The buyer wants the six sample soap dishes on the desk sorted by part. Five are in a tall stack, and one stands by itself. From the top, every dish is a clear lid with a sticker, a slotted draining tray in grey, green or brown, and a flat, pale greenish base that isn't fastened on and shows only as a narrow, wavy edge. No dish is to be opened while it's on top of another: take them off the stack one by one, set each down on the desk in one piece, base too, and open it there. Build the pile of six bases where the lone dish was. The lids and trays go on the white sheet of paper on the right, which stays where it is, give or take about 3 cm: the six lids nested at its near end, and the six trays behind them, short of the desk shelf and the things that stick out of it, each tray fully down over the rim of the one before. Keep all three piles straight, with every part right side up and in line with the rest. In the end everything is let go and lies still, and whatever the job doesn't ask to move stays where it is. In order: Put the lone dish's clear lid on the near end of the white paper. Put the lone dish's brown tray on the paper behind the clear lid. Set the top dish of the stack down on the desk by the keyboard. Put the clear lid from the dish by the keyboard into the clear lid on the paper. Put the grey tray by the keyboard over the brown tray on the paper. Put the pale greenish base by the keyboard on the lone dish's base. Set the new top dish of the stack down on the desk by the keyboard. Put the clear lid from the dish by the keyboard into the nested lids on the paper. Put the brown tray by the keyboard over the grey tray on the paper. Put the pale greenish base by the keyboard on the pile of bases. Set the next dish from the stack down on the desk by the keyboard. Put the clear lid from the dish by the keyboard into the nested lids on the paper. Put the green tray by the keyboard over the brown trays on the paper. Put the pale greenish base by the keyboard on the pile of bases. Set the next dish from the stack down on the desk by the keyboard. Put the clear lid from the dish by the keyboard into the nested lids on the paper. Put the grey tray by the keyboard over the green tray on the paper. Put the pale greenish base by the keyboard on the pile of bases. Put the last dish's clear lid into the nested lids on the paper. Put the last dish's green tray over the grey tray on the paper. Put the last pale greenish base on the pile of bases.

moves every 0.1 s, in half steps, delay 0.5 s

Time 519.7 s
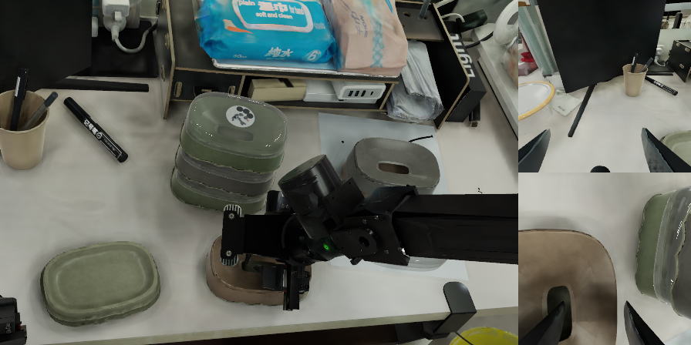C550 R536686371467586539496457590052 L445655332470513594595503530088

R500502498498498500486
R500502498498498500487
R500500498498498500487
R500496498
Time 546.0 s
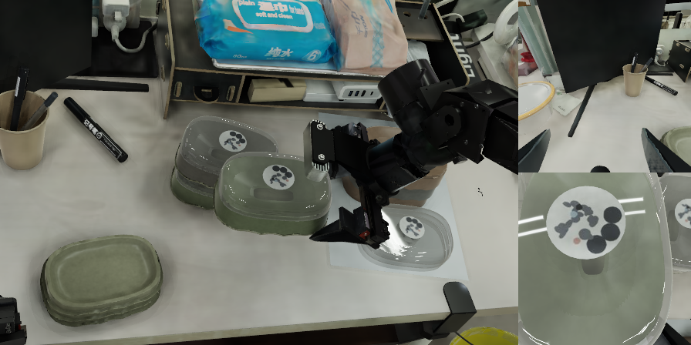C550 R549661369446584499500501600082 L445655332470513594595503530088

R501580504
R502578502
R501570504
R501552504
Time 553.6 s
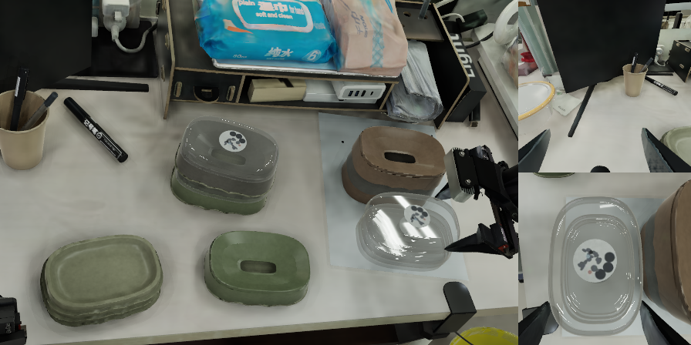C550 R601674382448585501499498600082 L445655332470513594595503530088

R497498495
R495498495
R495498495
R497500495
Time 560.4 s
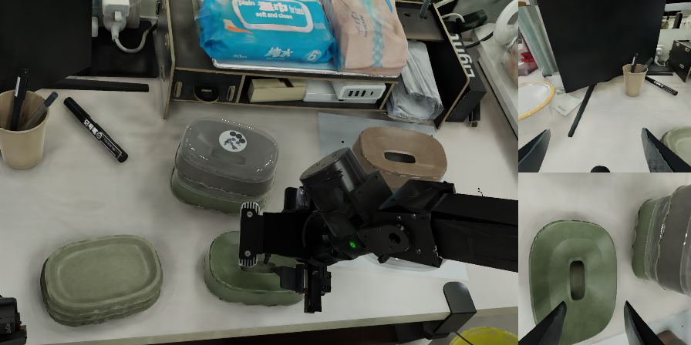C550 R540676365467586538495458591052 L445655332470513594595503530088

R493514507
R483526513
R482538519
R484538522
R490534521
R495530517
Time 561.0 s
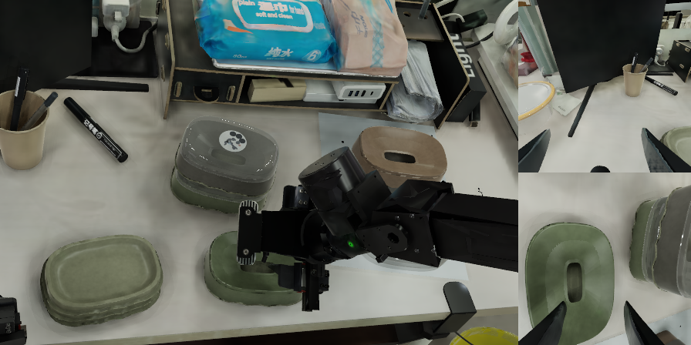C550 R539676366466586539495458590052 L445655332470513594595503530088

R496516510
R498506502
R499502496
R501502496
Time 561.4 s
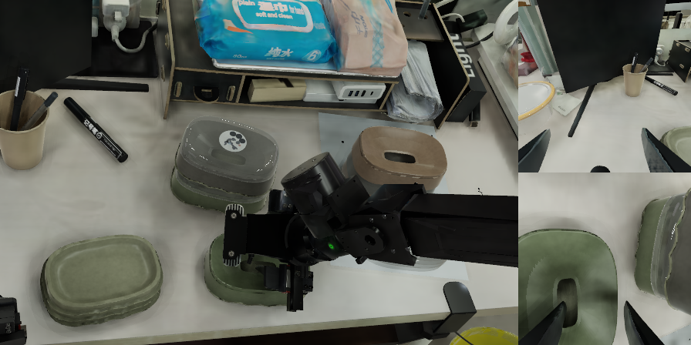C550 R536683369467586538496458591052 L445655332470513594595503530088

R501502496498500500475
R500502498500500500475
R500502498500500500486
R500500498500500500487
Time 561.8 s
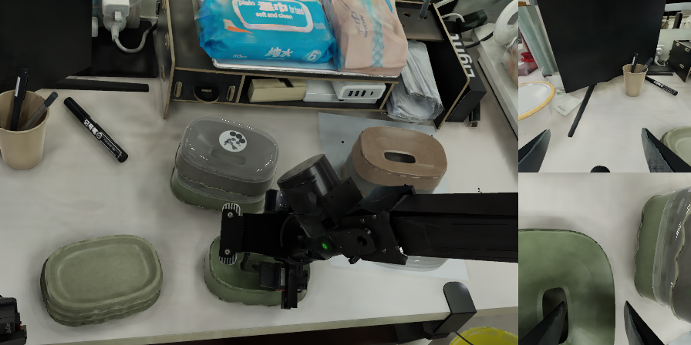C550 R536686371467586539496457590052 L445655332470513594595503530088

R500500498500500500487
R500496498
R502490498
R502482498
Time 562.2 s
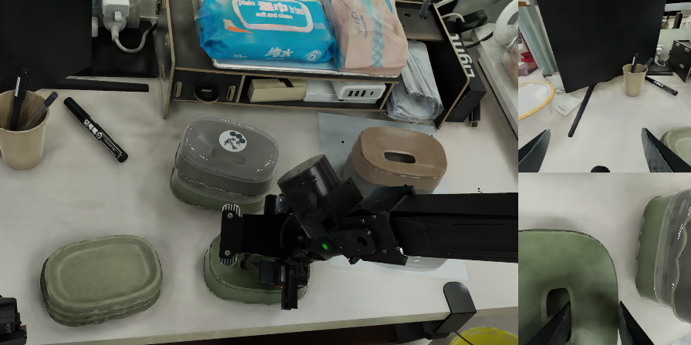C550 R536686371466586539496457590041 L445655332470513594595503530088

R500474500
R498466502
R498462502
R511454508
R524448514
R541448521
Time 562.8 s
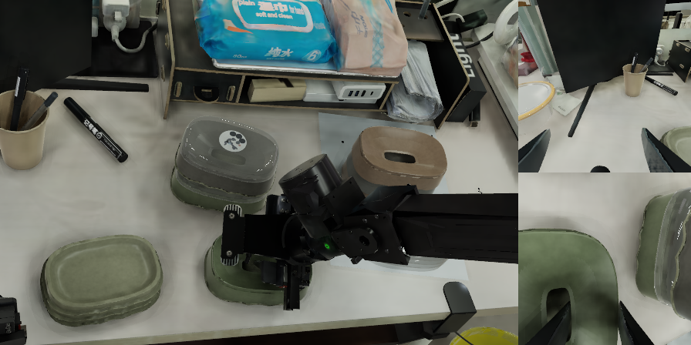C550 R536685370467586538496458591041 L445655332470513594595503530088

R556454528
R556464528500500498490
R558468528
R562470529
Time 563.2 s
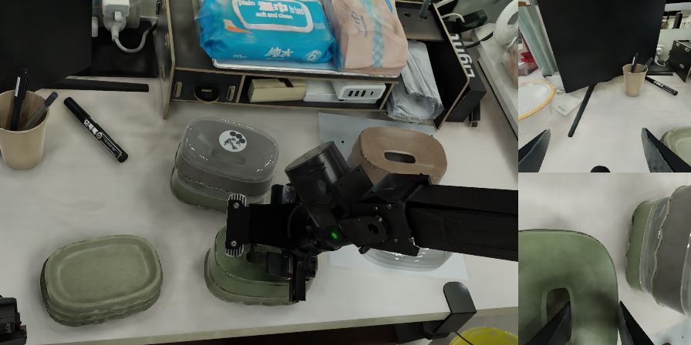C550 R537678371466586538495458591041 L445655332470513594595503530088

R558470526500500502490
R560474531
R561474533
R557476532502498500490
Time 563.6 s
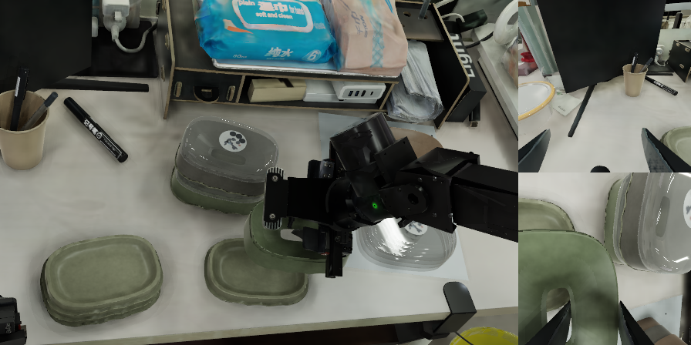C550 R548671376468586539497458591041 L445655332470513594595503530088

R554474538
R551474543
R547476543500498500490
R549484545
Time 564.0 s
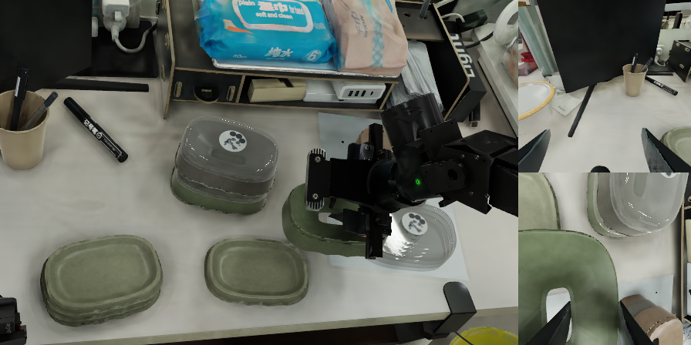C550 R560667382468586539498458591041 L445655332470513594595503530088

R546486549
R541486546500498502490
R524490528
R519498521
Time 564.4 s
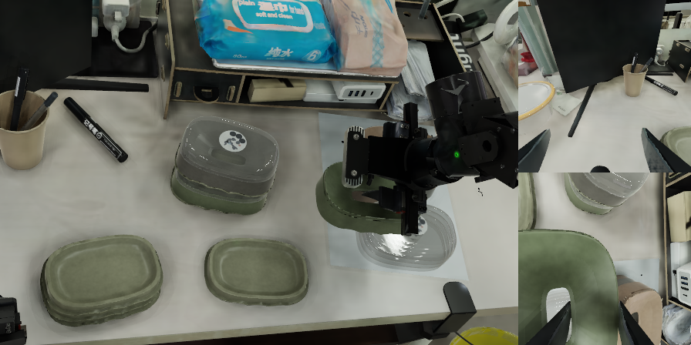C550 R571663390468586540499457590041 L445655332470513594595503530088

R519504521
R518504523500500500490
R519500521
R513498517
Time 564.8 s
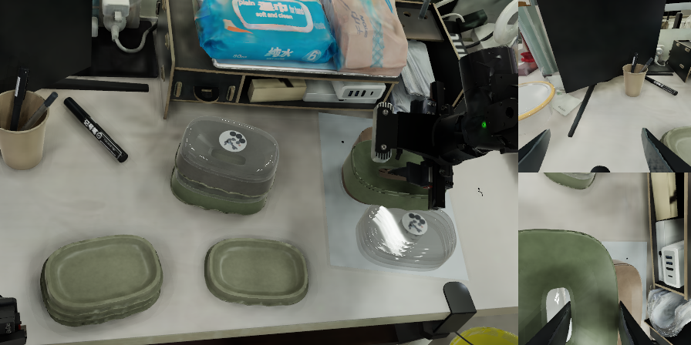C550 R581661399469586540500457590041 L445655332470513594595503530088

R510500514
R508500512
R508500512
R510498512
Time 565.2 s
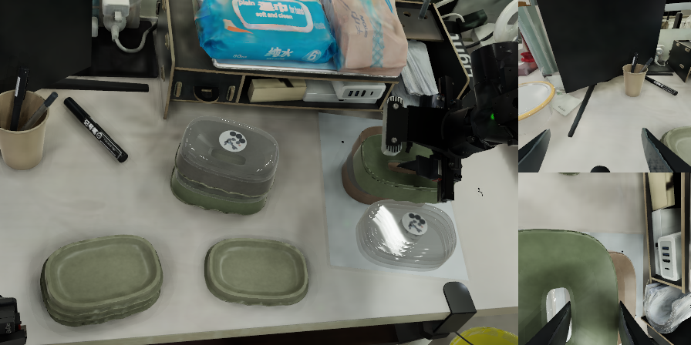C550 R584662402469586540499458591041 L445655332470513594595503530088

R507498509
R503498507
R500496502
R498496502
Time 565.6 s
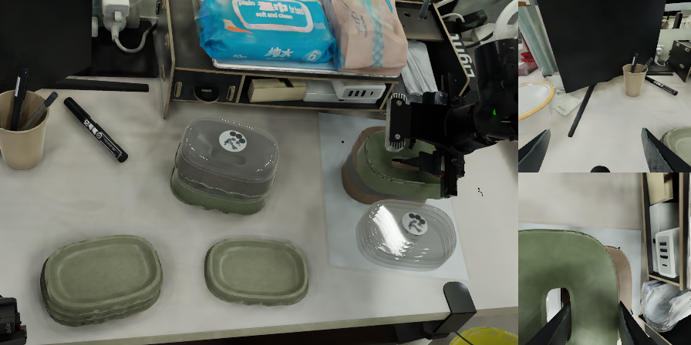C550 R586663405469586540499458591041 L445655332470513594595503530088

R498496502
R498496502
R498494502
hold
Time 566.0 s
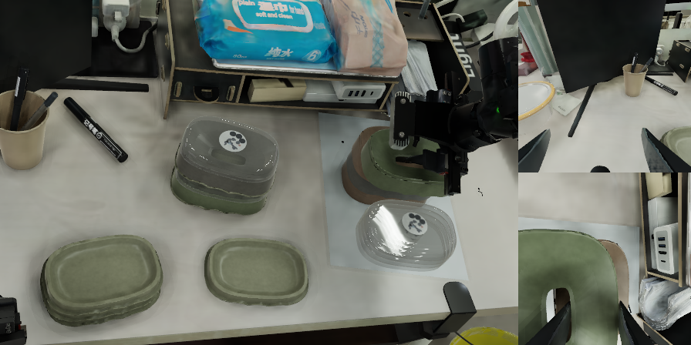C550 R587663406469586540499458591041 L445655332470513594595503530088

hold
hold
hold
R502500513
R504500525
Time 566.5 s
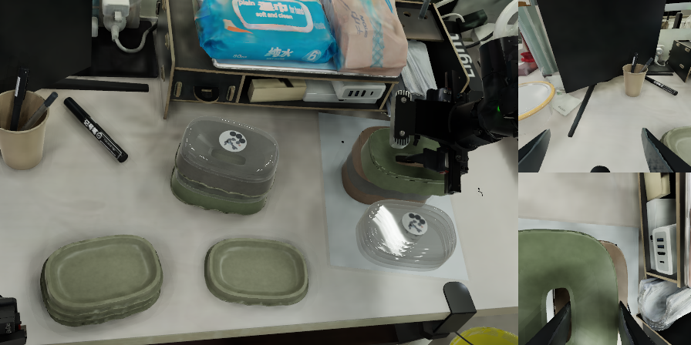C550 R587662406468586540499458591041 L445655332470513594595503530088

R506502536502502502490
R504500535
R505500531
R503498519
R502504513
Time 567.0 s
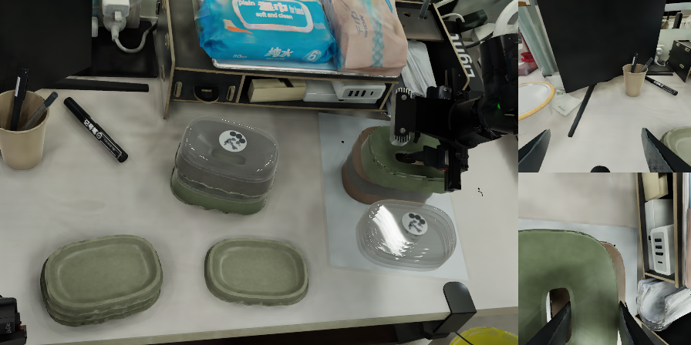C550 R587662408468586540499458591041 L445655332470513594595503530088

R500506512
R500506510
R501506506
R499508504
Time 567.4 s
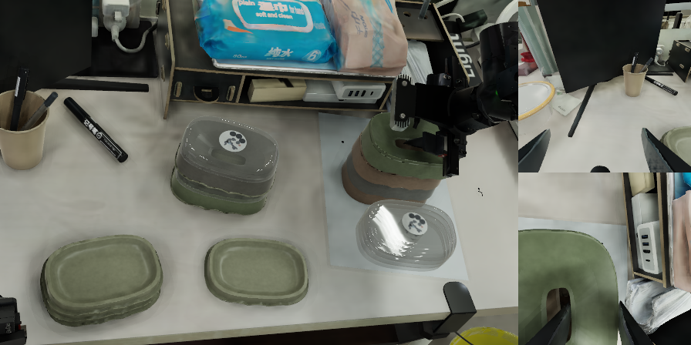C550 R588663414468585541500457590041 L445655332470513594595503530088

R499510504
R500510502
R500512500
R500512502
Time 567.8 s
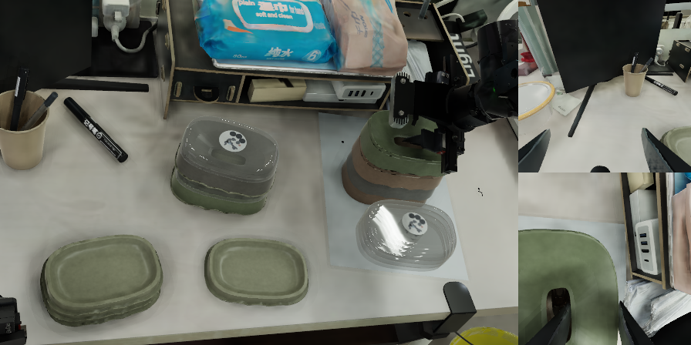C550 R588664416468586540500458591041 L445655332470513594595503530088

R500508502
R500504500
hold
hold
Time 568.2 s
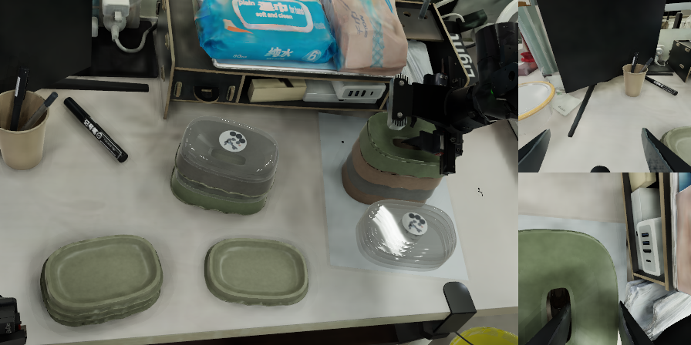C550 R588665416468586540500458591041 L445655332470513594595503530088

hold
R500502500502500502514
R500500500502500502510
R500500500500500500506
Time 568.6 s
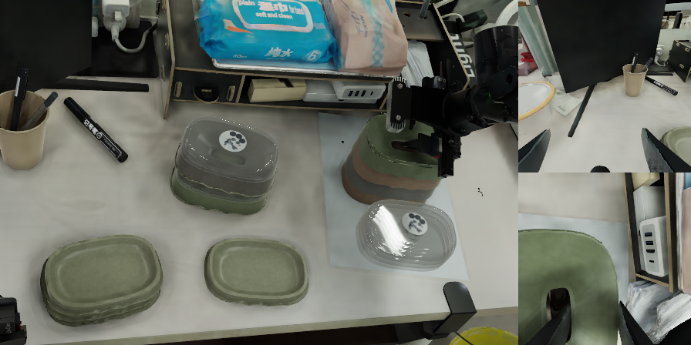C550 R588666416468586540500458591041 L445655332470513594595503530088

hold
hold
hold
R501480494
R502462490
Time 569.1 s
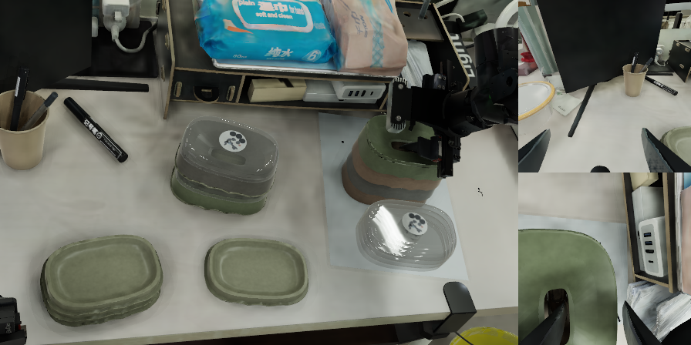C550 R588667417467585541500457590050 L445655332470513594595503530088

R502436490
R499424492
R488438478496498501500
R476458461491498505500
R462490447487498506509
R451510441484498509509
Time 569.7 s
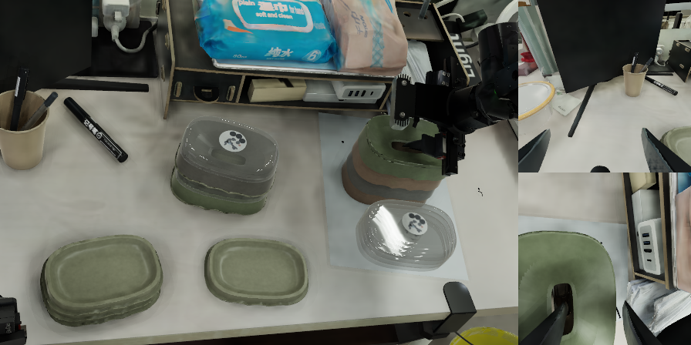C550 R588663415467586540500458591050 L445655332470513594595503530088

R455520446484498509506
R458526448486498510507
R456528448488498510507
R452530447488496510500
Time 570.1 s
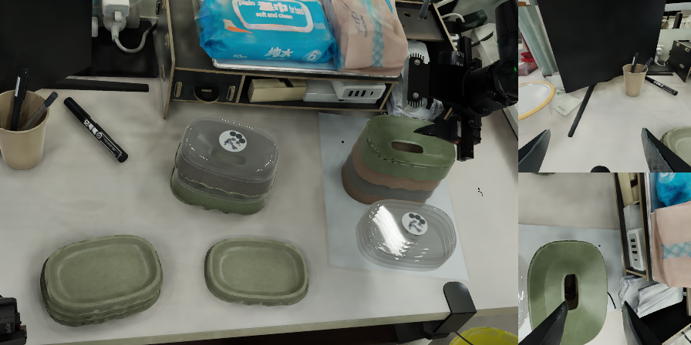C550 R586652411466586538500460592051 L445655332470513594595503530088

R467516470493498507500
R469516470493498507507
R460524461490498509507
R452532447486498510500
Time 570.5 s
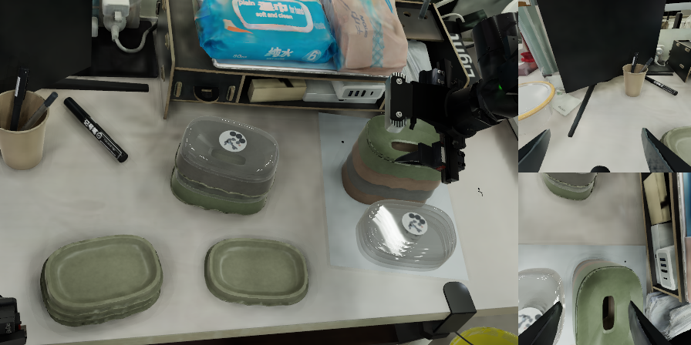C550 R577657398461588527499471596063 L445655332470513594595503530088

R465518468492500509500
R467516470492500509506
R460522461492498509506
R452532447486498510500
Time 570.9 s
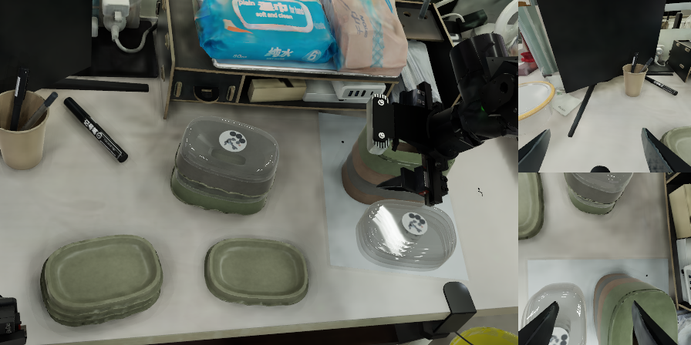C550 R572661392459588521499476597069 L445655332470513594595503530088

R465520466490498509500
R469520470492500509507
R462528461490498509507
R456536452488498510500
